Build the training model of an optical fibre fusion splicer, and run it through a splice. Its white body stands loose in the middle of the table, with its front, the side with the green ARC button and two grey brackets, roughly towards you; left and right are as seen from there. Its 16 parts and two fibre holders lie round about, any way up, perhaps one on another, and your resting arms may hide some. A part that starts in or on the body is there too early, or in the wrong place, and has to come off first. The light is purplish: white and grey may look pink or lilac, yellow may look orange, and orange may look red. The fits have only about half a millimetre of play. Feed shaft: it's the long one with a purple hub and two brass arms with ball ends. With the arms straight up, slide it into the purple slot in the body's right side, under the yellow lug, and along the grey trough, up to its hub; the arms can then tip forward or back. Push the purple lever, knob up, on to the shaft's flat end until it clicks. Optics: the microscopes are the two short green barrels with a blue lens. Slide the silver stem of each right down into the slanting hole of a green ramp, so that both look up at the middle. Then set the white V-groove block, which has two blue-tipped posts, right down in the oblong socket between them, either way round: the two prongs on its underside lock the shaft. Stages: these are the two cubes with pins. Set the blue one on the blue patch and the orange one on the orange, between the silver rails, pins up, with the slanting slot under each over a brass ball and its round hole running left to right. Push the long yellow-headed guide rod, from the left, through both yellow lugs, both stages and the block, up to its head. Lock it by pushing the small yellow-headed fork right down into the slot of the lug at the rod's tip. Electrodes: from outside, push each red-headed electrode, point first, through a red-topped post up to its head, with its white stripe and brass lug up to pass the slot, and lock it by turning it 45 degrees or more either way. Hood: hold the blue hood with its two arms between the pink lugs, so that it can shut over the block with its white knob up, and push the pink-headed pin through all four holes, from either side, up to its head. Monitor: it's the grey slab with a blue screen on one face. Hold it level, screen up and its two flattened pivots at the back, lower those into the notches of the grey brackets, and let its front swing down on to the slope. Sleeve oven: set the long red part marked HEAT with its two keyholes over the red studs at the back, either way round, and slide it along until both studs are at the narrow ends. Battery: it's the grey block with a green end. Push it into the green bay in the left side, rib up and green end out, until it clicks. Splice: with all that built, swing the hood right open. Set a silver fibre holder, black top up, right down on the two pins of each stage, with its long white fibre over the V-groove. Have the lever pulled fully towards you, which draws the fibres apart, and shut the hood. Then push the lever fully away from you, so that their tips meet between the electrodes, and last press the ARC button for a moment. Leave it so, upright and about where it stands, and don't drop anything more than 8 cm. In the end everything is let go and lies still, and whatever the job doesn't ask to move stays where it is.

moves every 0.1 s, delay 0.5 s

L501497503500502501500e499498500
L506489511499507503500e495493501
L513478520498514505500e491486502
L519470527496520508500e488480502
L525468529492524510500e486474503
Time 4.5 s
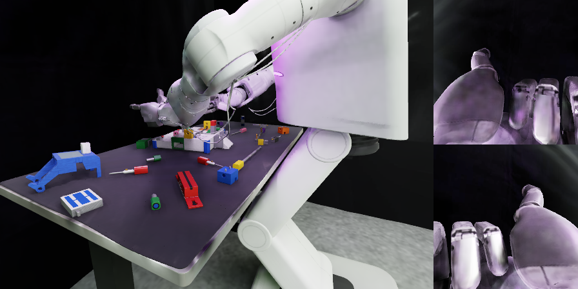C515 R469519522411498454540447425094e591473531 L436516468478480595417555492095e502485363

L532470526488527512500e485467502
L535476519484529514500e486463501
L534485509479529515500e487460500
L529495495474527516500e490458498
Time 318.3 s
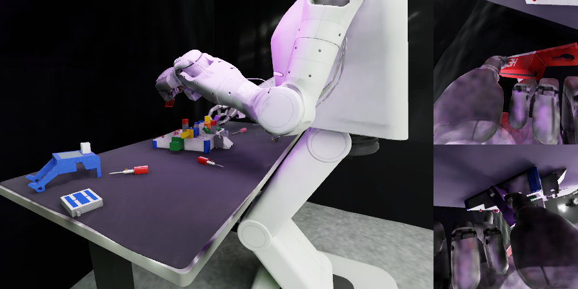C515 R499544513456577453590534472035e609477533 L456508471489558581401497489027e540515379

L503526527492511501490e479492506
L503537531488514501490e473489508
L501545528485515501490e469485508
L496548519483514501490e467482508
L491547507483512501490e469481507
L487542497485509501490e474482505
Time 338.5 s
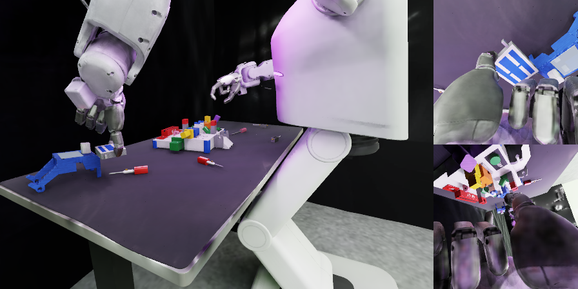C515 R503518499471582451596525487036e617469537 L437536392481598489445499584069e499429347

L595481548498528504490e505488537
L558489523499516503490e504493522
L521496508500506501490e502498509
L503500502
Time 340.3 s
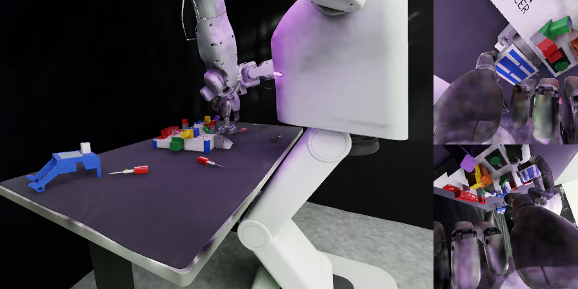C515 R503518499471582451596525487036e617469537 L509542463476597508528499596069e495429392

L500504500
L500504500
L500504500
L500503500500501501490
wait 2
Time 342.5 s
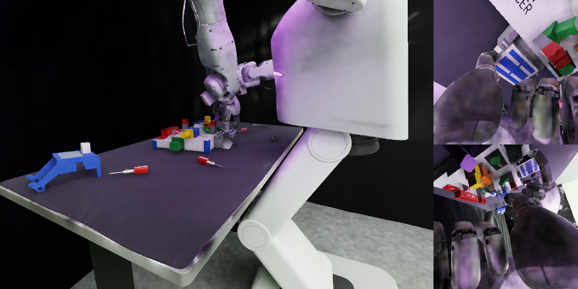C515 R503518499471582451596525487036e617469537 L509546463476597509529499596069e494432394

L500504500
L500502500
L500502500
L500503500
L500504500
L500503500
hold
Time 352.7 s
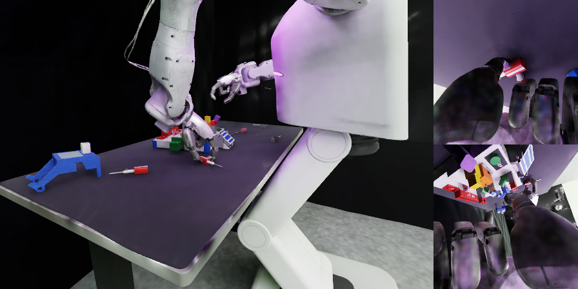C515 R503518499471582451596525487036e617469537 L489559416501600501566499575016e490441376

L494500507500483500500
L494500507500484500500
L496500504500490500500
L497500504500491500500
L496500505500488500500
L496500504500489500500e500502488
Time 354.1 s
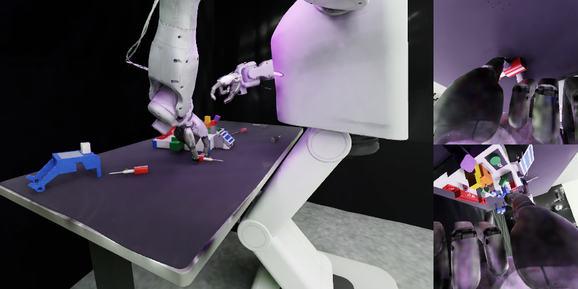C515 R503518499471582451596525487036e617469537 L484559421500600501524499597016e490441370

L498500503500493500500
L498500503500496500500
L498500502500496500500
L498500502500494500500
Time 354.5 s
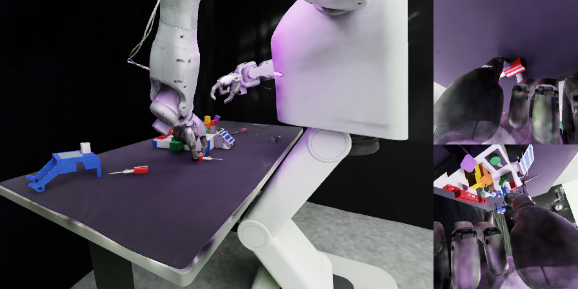C515 R503518499471582451596525487036e617469537 L483559422500600501514499599016e490441369

L498500503500493500500
L498500503500493500500
L498500503500493500500
L498499502500495499500
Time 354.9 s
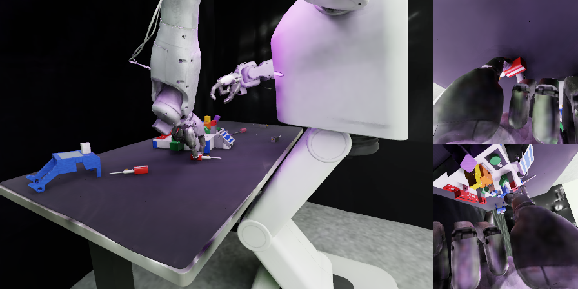C515 R503518499471582451596525487036e617469537 L482559424500600501506499600016e491441368

hold
hold
hold
hold
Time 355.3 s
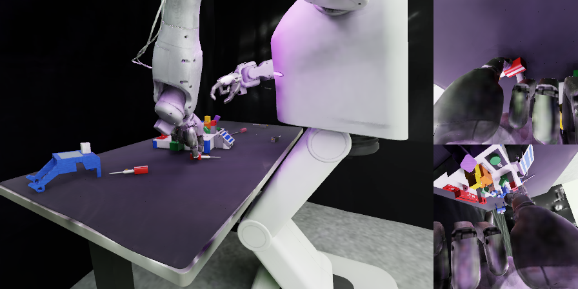C515 R503518499471582451596525487036e617469537 L482559425499600501496499600016e491441367

L500500500500500500517
L500500500500500500517
L500500500500500500508
hold
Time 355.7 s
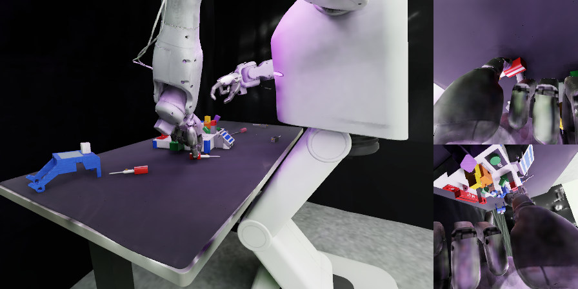C515 R503518499471582451596525487036e617469537 L481559425500600501494499600016e491441367

hold
hold
L500500500500500508500
L500500500500500515500
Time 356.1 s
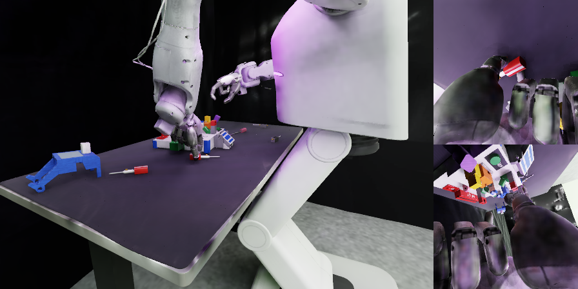C515 R503518499471582451596525487036e617469537 L482559425500600501494499600028e491440367

L500500501500500517500
L500500500499500517500
L500500500499500517500
L501500501499500517500
L501500501499500517500
L501500500499501517500
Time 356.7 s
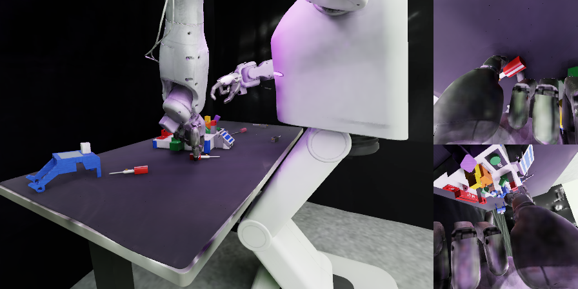C515 R503518499471582451596525487036e617469537 L481559425482598501494498600028e491438368

L502500500500501509500
Le500504495
Le500503494
hold
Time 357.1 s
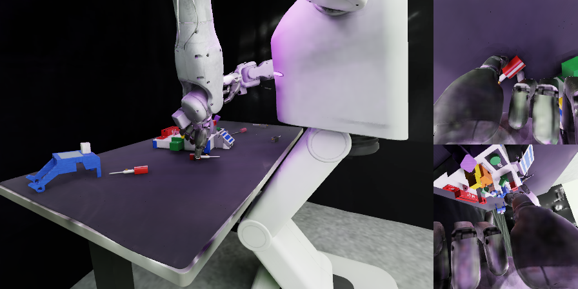C515 R503518499471582451596525487036e617469537 L481559425457590498494499600028e491437370

hold
hold
L500500500500500500478
L500500500500500500478
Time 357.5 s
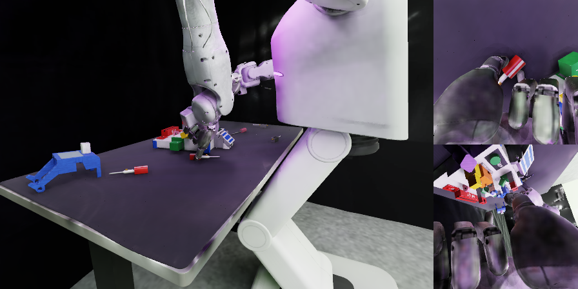C515 R503518499471582451596525487036e617469537 L481559425450587499494498600028e491439371

L500500500500500500493
L500500500500500500493
L500500500500500500493
L500494500
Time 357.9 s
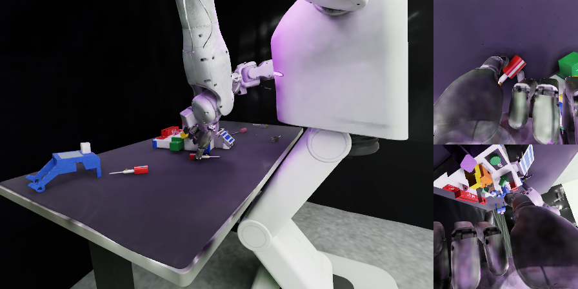C515 R503518499471582451596525487036e617469537 L481559425450587499494498600016e491439371

L500488500
L499492500
L499492500e501497489
L500488499e502494486
L499485500
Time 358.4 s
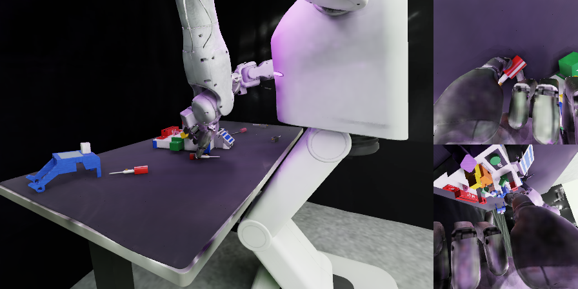C515 R503518499471582451596525487036e617469537 L482558425450587499495498600016e491438370

L499487500
L499493500
L499498500
hold
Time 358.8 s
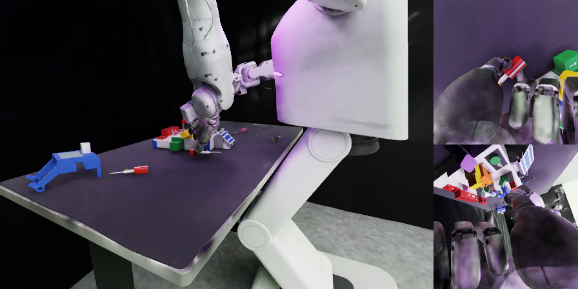C515 R503518499471582451596525487036e617469537 L482553425450587499495498600016e491435367

hold
L490492492e503491491
L473476477e511477474
L472472476e513476470
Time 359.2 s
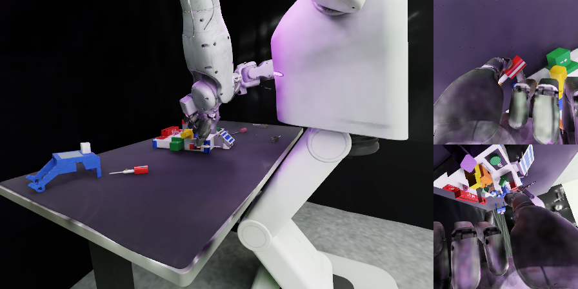C515 R503518499471582451596525487036e617469537 L481550425450587499495498600016e493431364

L487485489e507489485
L498496498
hold
hold
hold
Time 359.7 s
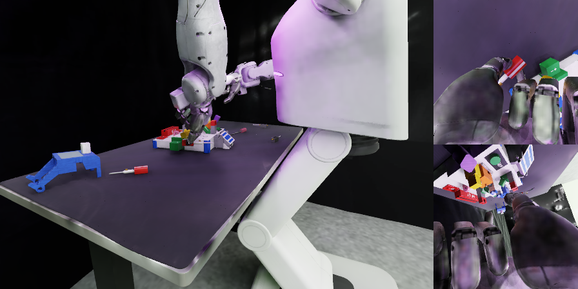C515 R503518499471582451596525487036e617469537 L473543418450587498495499600016e495427359

L493500500498501500490e499497506
L476498499495501499490e499491518
L458491500493501499490e501484531
L449481507493502501490e503480538
L453474513494503502490e505482536
L469479512497503502490e505488524
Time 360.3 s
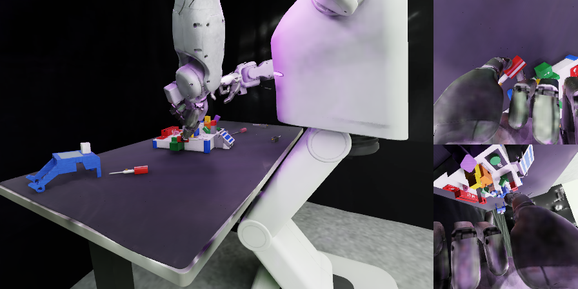C515 R503518499471582451596525487036e617469537 L472542417450587498495500600016e496423359

L488491506e502496510
L498499501
hold
hold
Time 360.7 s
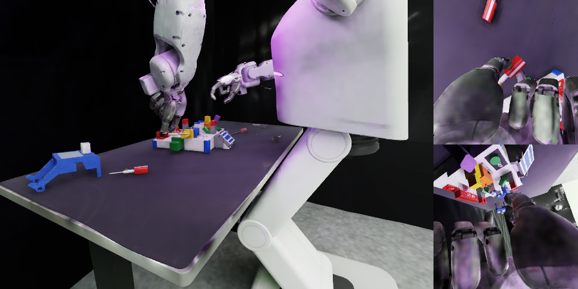C515 R503518499471582451596525487036e617469537 L453535419450586490497510600016e496418369

hold
L499500503e499501502
L494500512500502500490e498505506
L489501524500505501490e496510512
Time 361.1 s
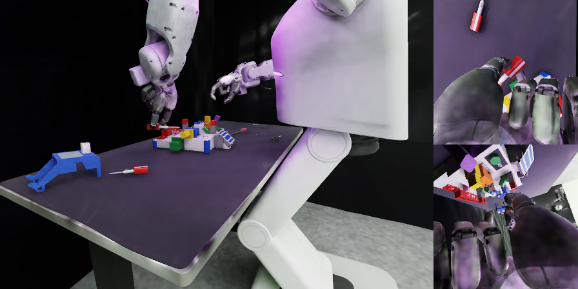C515 R503518499471582451596525487036e617469537 L449533421449586491499510599016e497417374

L486502535500507502490e494515517
L485502545501508502490e494520521
L487503553502509501490e494524524
L490504559502509500490e495528526
L494504561503508500490e497531527
L499505559504507499490e499533525
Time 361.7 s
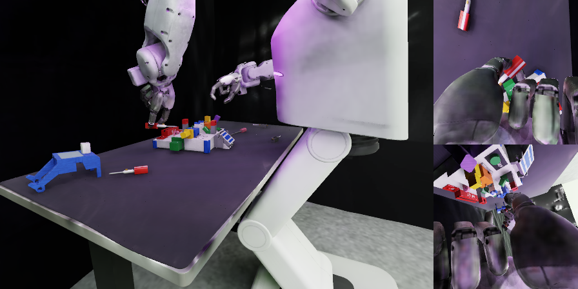C515 R503518499471582451596525487036e617469537 L445533430447585494504510599016e496421379

L502505556505506498490e501534524
L504505550505505497490e503533523
L505506543504504497490e505532520
L506506534504502497490e506528517
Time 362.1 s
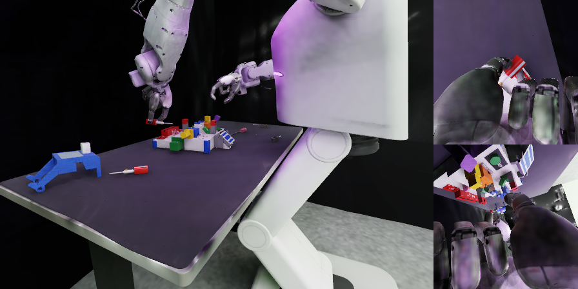C515 R503518499471582451596525487036e617469537 L439533455446584504517506598016e494432389

L506506524503501497490e506523513
L504505517502500497490e505517509
L502504509e503510506
L502502503e501503502
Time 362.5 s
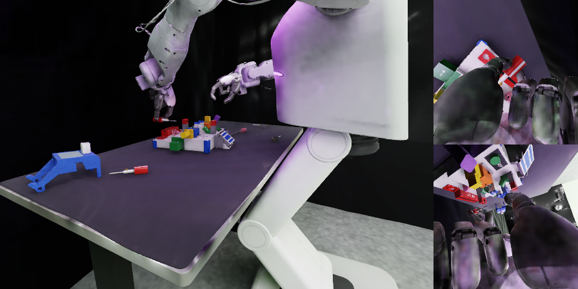C515 R503518499471582451596525487036e617469537 L440535477450585514524499597016e494445398

hold
hold
hold
hold
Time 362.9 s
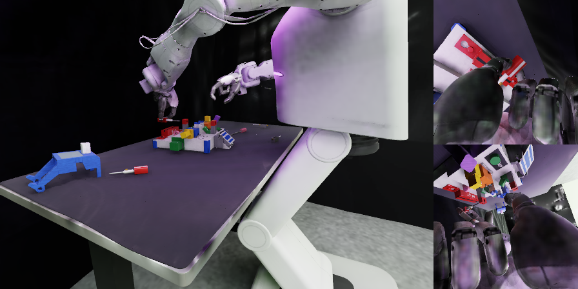C515 R503518499471582451596525487036e617469537 L442537484453587517525495597016e496453403

L501499500
L502499499501500500490
L502500499
L503500499
L504500499501500500490
L503500498
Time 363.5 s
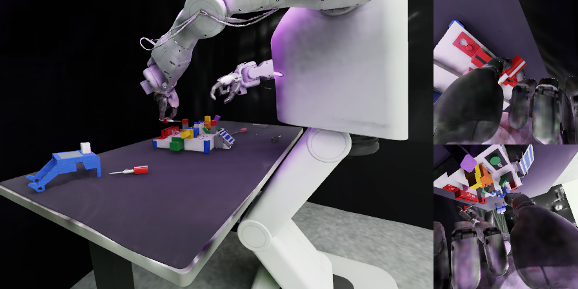C515 R503518499471582451596525487036e617469537 L442537485453587517525495597016e496453403

L502500498
hold
hold
hold
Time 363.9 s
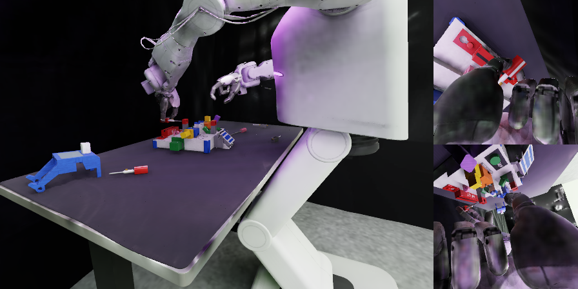C515 R503518499471582451596525487036e617469537 L444537484453586518525493597016e496452402

hold
L502500499
L504500498
L506500498
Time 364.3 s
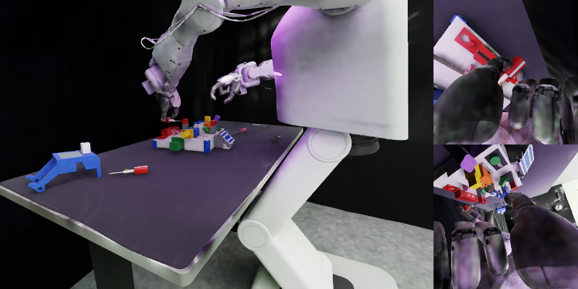C515 R503518499471582451596525487036e617469537 L444537484453586518525493597016e495451401

L506500498
L506500498
L505500498
L504500499
L504500499
L503500499
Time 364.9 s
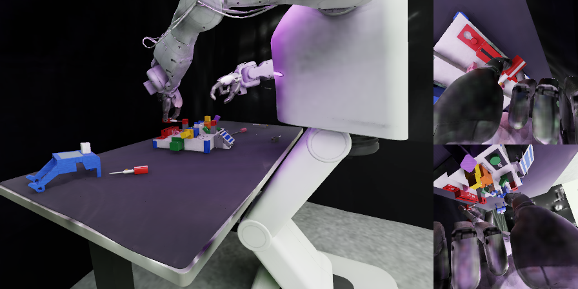C515 R503518499471582451596525487036e617469537 L446537483453586518525493597016e495449400

L502499499
L503500499
L502500499
L503500499
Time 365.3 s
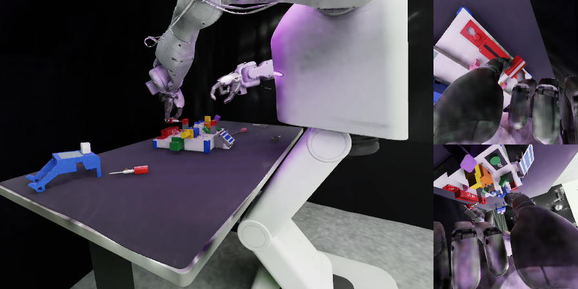C515 R503518499471582451596525487036e617469537 L449537483453586518525493597016e494448399

L503500499
L503500499
L503500499
L503500499
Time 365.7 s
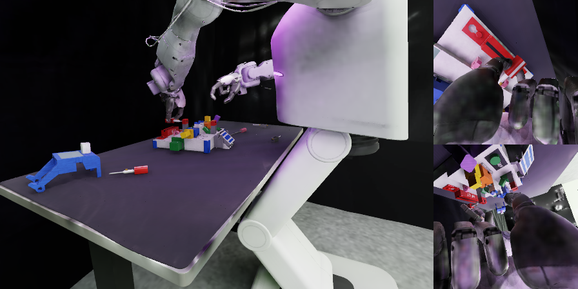C515 R503518499471582451596525487036e617469537 L450537482453586518525493597016e494447398

L502500499
L503500499
L504500499
L503500499
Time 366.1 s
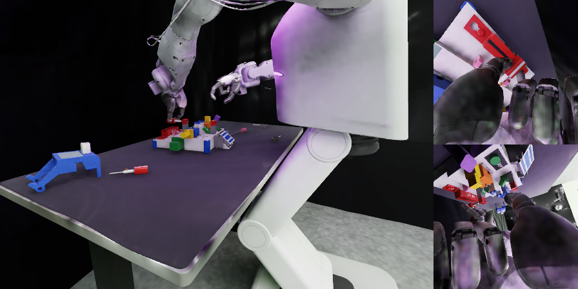C515 R503518499471582451596525487036e617469537 L451537482453586518525493597016e494446397

hold
hold
hold
hold
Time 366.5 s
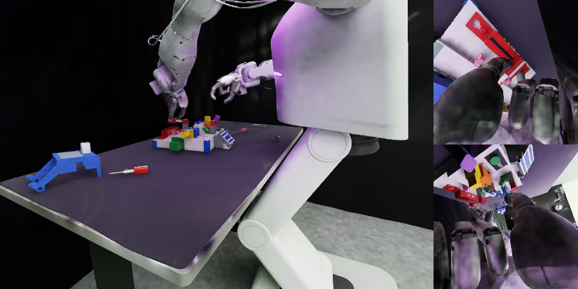C515 R503518499471582451596525487036e617469537 L452537481453586518525493597016e494445397

L501500499
L503500499
L503499499
L503499499
L503500499
L504500499501499500490
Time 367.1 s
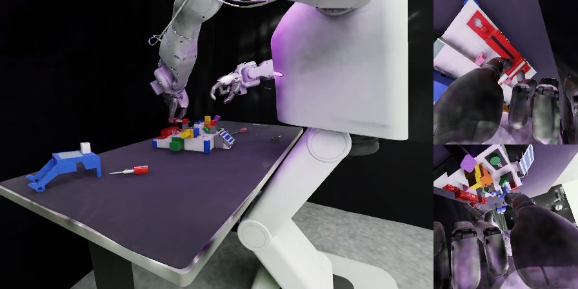C515 R503518499471582451596525487036e617469537 L453537481453586518525493597016e494445396

L503500499
L503500499
L504500499
L502500499
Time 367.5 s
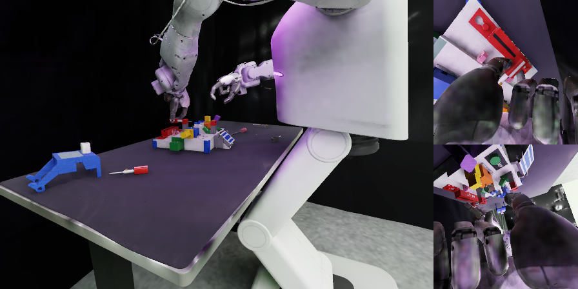C515 R503518499471582451596525487036e617469537 L454537481453586518525493597016e493444396

hold
hold
hold
L503500499
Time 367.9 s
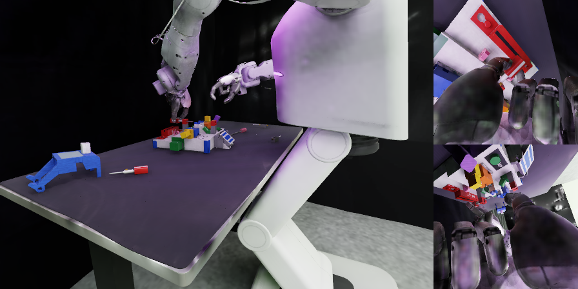C515 R503518499471582451596525487036e617469537 L455537480453586519524492597016e493443395

L504500499
L502500499
L502500499
L503500499
L503500499
L503500499
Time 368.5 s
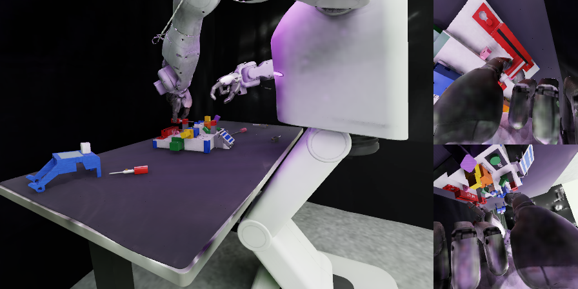C515 R503518499471582451596525487036e617469537 L456537480453586519524492597016e493442394

L503500499
L503500499
L503500499
L503500499
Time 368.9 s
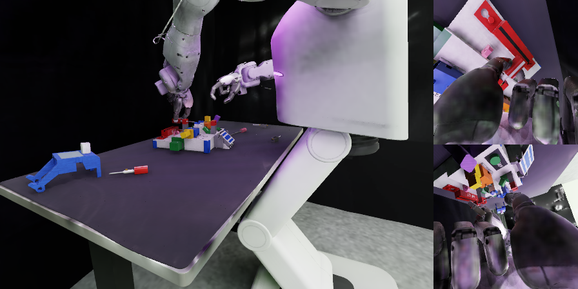C515 R503518499471582451596525487036e617469537 L457537480453586519524492597016e493442394

L503500499
L503500499e502495503
L503500499e502494504
L503500499500500501490
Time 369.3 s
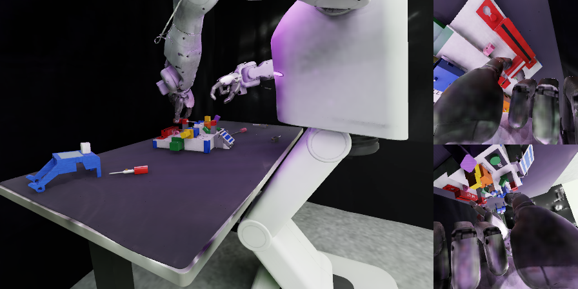C515 R503518499471582451596525487036e617469537 L459537479453586519524492597016e493441394

hold
hold
hold
hold
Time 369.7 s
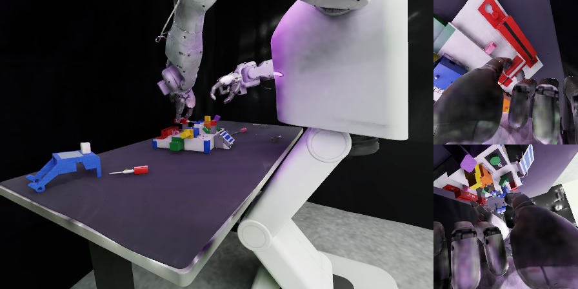C515 R503518499471582451596525487036e617469537 L460537479453586519524492597016e493440394

L501500500493501501490
L501500500486501503490
L501500500484500504490
L501500500485500504490
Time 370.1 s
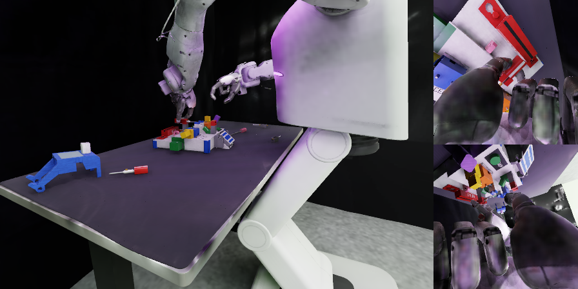C515 R503518499471582451596525487036e617469537 L460537479452586519524492597016e494439396

L501500500485500504490
L501500500484500504490
L501500500484500505490
L501500500485500505490e509509518
L501500500491500502490e504508508
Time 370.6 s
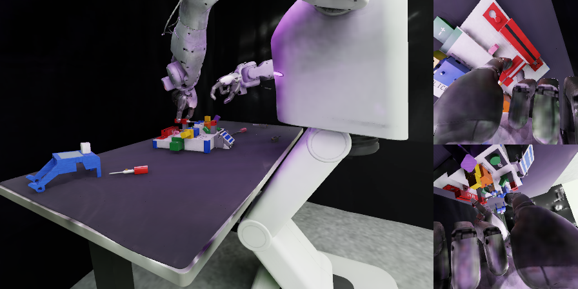C515 R503518499471582451596525487036e617469537 L460537479447585501524514596016e497437402

hold
hold
hold
L501500500500500500520
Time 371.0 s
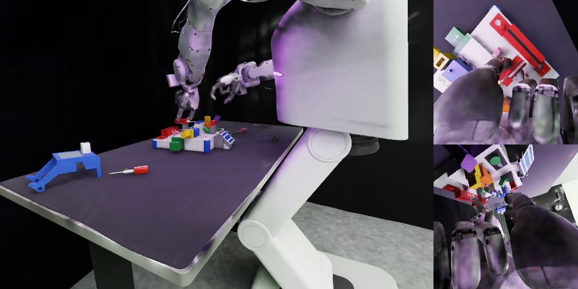C515 R503518499471582451596525487036e617469537 L460537479442579482522537590016e501438410

L501500500500500500520
L500500500500500500514
hold
hold
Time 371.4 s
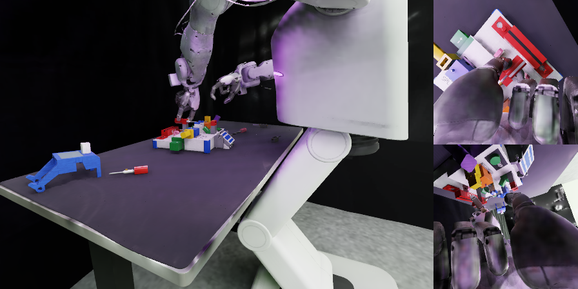C515 R503518499471582451596525487036e617469537 L460537479441579480522539589016e501439412

hold
hold
L500500500507500498500
L500500500515500496500
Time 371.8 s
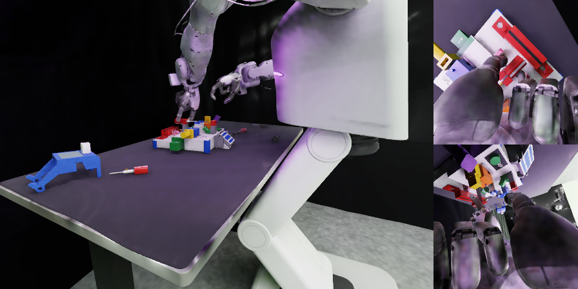C515 R503518499471582451596525487036e617469537 L460537479441578480522539589031e501439410

L498500498517500495500
L498500499517500495500
L498500499517500495500
L499500498517500494500
L499500499517500494500
L499500499517500495500
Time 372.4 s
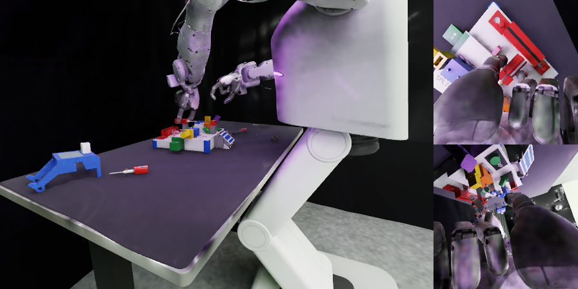C515 R503518499471582451596525487036e617469537 L461537479446584494524522595031e498439404

L499501499516500495500
L499501498516499495500
L500501498517499495500
L500501499517500495500
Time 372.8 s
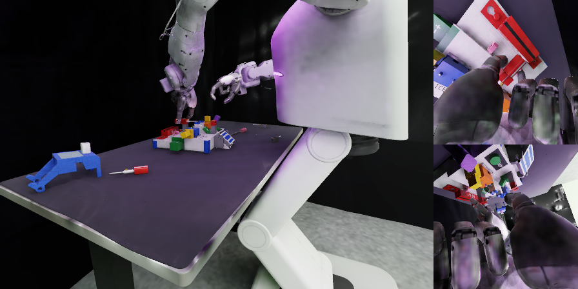C515 R503518499471582451596525487036e617469537 L460537479453586517525494597031e493441394

L499501499517500495500e499512496
L500501499517500494500e500512499
L501501500516500494500
L500502499516500495500
